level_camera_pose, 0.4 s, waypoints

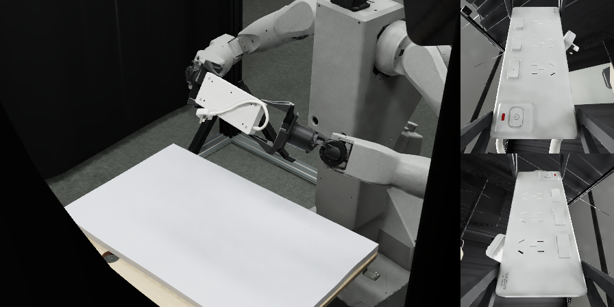R -52 961 1749, 21 -26 -94, 38 -87 32, 89. L 71 965 1611, -92 -33 23, -39 86 -33, 89. Base. Camera 1343, 0 55 83, 100 0 0
R487740687521474406538413532089 L518741653408467523461586467089 B500500500

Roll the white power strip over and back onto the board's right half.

R476754688520503402497400497049 L509755655401502514502600503049
